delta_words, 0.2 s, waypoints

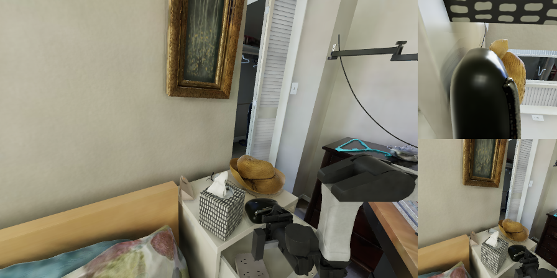R 270 450 494, -20 7 98, -3 -100 6, 48. Camera 482, 1 33 94, 100 -5 0

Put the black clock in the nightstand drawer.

R right 1 up 21 near 2 tipaway 0 close 42
